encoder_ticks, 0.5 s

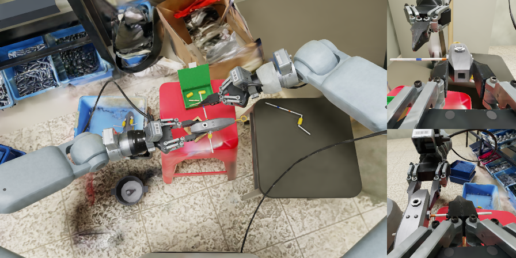R joints 54 48 -106 86 93 17 -65, 452 -10 585, -20 91 -36, 98 22 0, 0. L joints 144 23 -82 -117 -77 -27 25, 391 -8 565, 22 -98 -1, -98 -22 1, 29. Camera 154 3 1285, 31 1 -95, 0 -100 -1
2664,2592,845,3027,3102,2236,1310,0,3691,2306,1111,713,1173,1737,2330,29

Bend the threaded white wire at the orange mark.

2635,2592,853,3017,3113,2260,1305,0,3691,2306,1111,713,1174,1737,2330,0
